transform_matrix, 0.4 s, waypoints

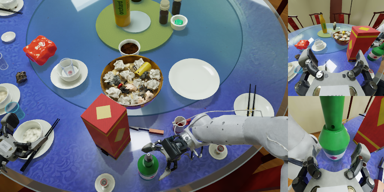R 341 20 80, -33 93 -18, 94 34 0, 111. L 478 353 272, 71 -70 0, -70 -71 0, 125. Camera 137 77 900, 51 -9 -85, -18 -98 0
right matrix: -0.056 0.941 -0.333 0.341 0.166 0.338 0.927 0.020 0.984 -0.003 -0.175 0.080; gripper: 0.111
left matrix: -0.002 -0.704 0.710 0.478 -0.003 -0.710 -0.704 0.353 1.000 -0.003 -0.001 0.272; gripper: 0.125

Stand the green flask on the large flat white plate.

right matrix: -0.057 0.941 -0.334 0.338 0.169 0.339 0.926 0.031 0.984 -0.004 -0.179 0.077; gripper: 0.107
left matrix: -0.002 -0.704 0.710 0.478 -0.001 -0.710 -0.704 0.353 1.000 -0.002 0.001 0.272; gripper: 0.126
